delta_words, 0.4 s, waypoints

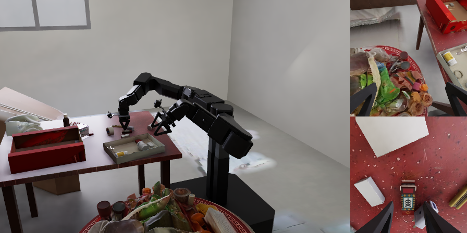R -327 749 1850, -1 100 0, -23 0 97, 43. L -94 547 1322, -78 61 -15, -19 0 98, 99. Base. Camera 803, 0 34 94, 100 0 0

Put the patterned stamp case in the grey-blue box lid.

R right 2 down 26 away 2 tipaway 1 tipright 1 open 1 L right 0 tipaway 0 B500500500
